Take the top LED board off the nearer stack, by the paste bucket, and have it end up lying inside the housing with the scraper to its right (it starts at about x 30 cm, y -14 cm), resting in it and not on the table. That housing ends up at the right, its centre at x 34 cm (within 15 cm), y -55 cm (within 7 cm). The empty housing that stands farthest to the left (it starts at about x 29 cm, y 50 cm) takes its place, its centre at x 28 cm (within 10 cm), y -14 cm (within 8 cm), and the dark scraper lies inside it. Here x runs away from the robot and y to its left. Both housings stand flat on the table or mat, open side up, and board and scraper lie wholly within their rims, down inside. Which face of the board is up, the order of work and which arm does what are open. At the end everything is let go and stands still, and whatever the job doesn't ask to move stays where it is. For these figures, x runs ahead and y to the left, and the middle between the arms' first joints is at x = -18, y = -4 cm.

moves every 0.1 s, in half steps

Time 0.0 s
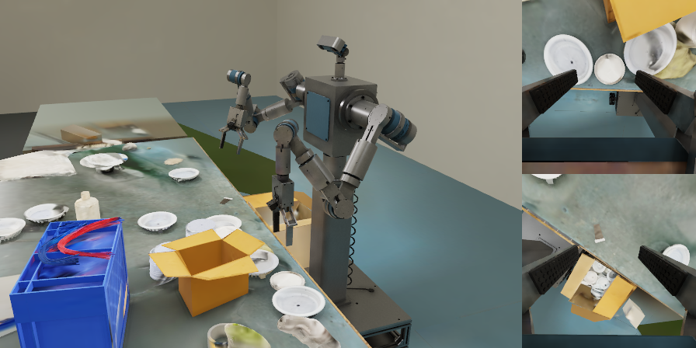C520 R462673790477596487418488555094e487650843 L519687593501600500463500593092e566656592

R500502489496500499500e501504496
R497506461489500496500e503512486 L496496499
R495510421477502492500e508522473 L496496499
R493512385468506488500e513534458
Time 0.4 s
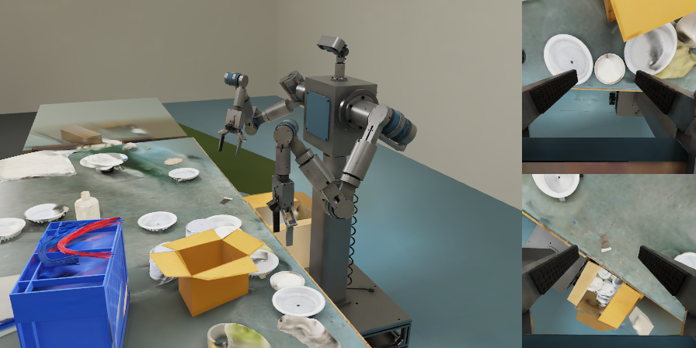C520 R460674779480595476418497558094e489654840 L519687593501600500463500593092e566656592

R493512357459508483500e521542448
R491510337453510478500e531550439
R489508326448516475500e542556432
R486508322445522469500e552556427
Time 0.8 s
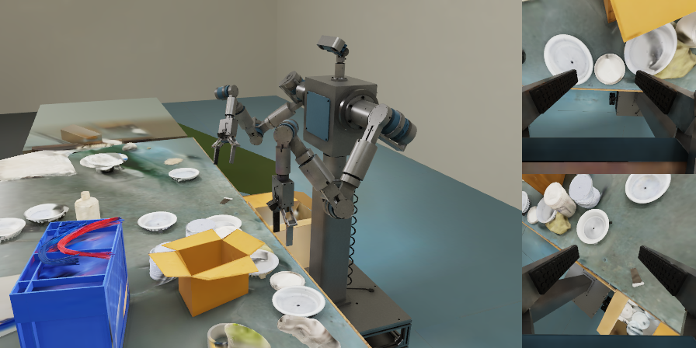C520 R457676745489582444427532561094e496664827 L519687593501600500463500593092e566656592

R483510324447526466500e562556424
R480516333450530463500e569550421
R475524346453534459500e576546421
R475534363456536456500e581538425
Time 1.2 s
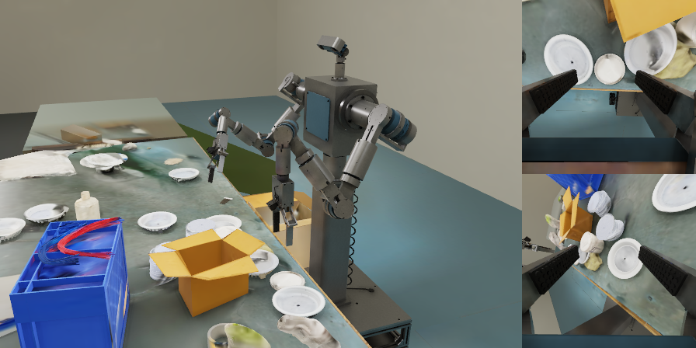C520 R450680712492559420456570556094e511674812 L519687593501600500463500593092e566655592

R478546379462536458500e583532430
R483556396469534461500e582522434
R489562413475532463500e575514440
R497562431481528465500e565508449
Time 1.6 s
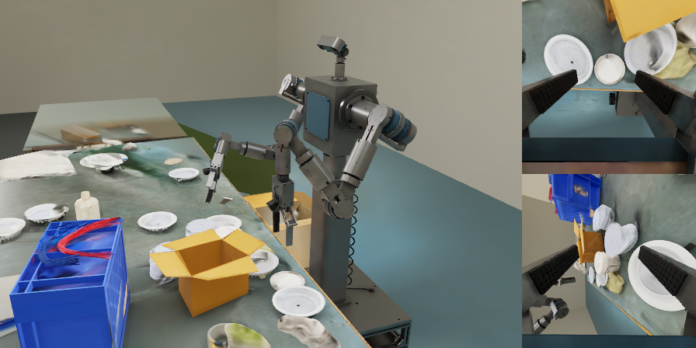C520 R445691692484544412492589546094e527679800 L519687593501600500463500593092e566655592

R503554446485522471500e554504458
R506542460490516479500e539502468
R507524475496508488500e524500481
R507508488e509500493
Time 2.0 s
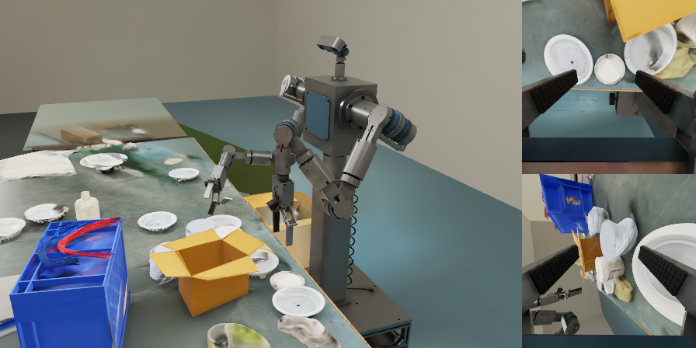C520 R445700686480541411508591541094e534679794 L519687593501600500463500593092e566655592

R505500493
R505500493
R504498495
R506498496
R503500497
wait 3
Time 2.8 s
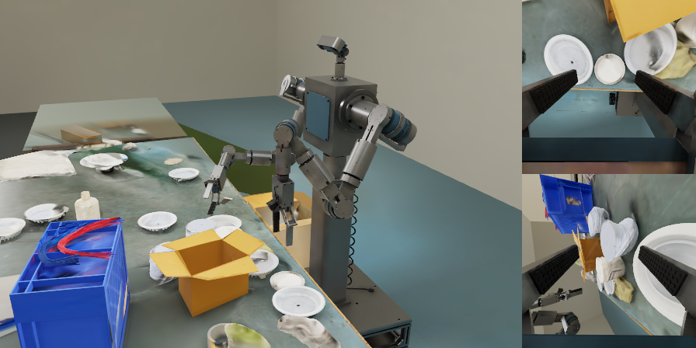C520 R445699686480541411509591540094e534679794 L519687593501600500463500593092e566655592

R502506494497502501479
R501512492496502501478
R503514492496502501485
R500510494496502501479
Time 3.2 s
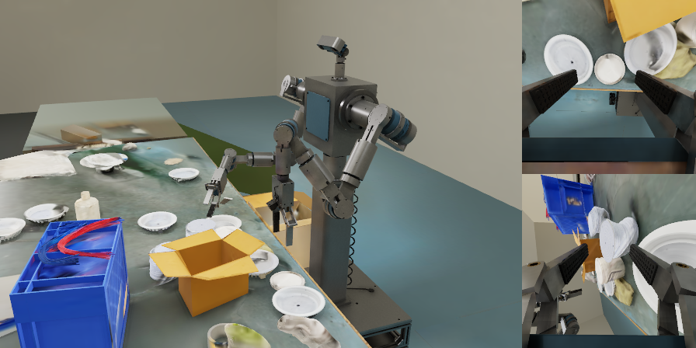C520 R446702684479539410508592538067e536679793 L519687593501600500463500593092e566655592

R500510494496500501481
R500510494497500501487
R502508494
R500506494498502499481
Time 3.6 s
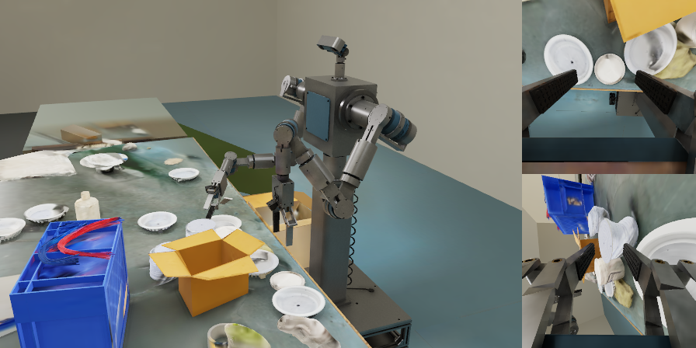C520 R446703683478537410508593536047e537679793 L519687593501600500463500593092e566655592

R499506496496502501481
R501508496496500501487e501502509
R499506496e497502509
R499504496
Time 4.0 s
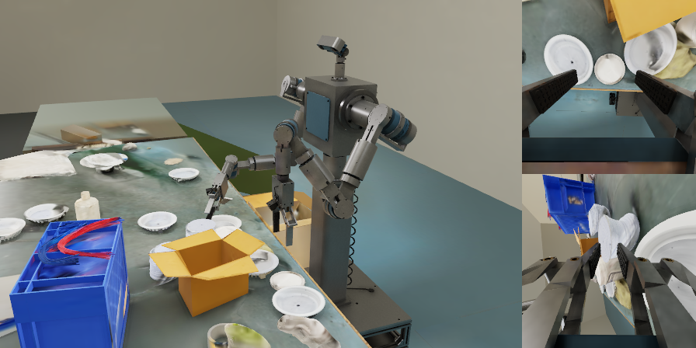C520 R447705681478535409508594534029e538680793 L519687593501600500463500593092e566655592

R499504496
R499504496
hold
R499502497
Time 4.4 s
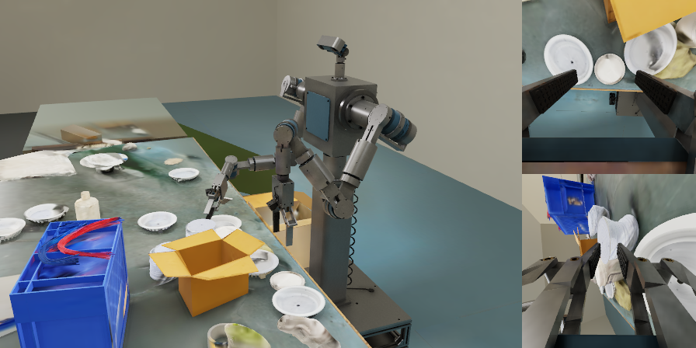C520 R446705681478535409508594534029e538680793 L519687593501600500463500593092e566655592

R499502496
R499502496
R499502496
R498502495
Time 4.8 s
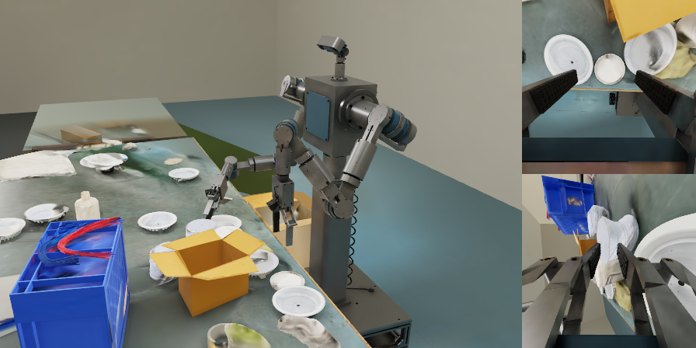C520 R446706681478535409508594534029e537680793 L519687593501600500463500593092e566655592

R498502495
R499502496e497502509
R499502496e498502512
hold
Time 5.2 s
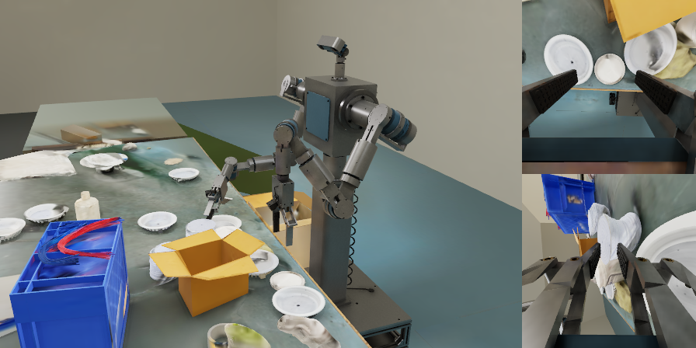C520 R446706679478535409508594534029e537680793 L519687593501600500463500593092e566655592

hold
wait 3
R498500495498502499496
R495500492
R495500492500500500492
